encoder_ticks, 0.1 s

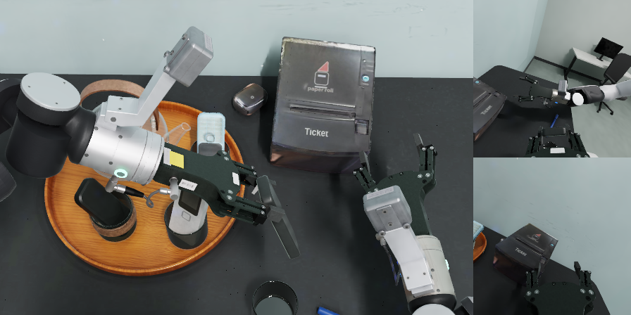R joints 4 30 -29 -94 1 2 -22, 561 -181 158, 99 13 1, 11 -88 46, 70. L joints -67 48 73 -91 -68 34 -49, 430 -4 249, -5 -89 -45, -93 -13 35, 47. Camera 96 16 848, 54 2 -84, 4 -100 0
2092,2390,1720,979,2058,2065,1797,70,1287,2589,2874,1013,1272,2434,1494,47

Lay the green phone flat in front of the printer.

2067,2370,1697,936,2014,2099,1745,70,1264,2559,2850,1019,1216,2516,1556,3
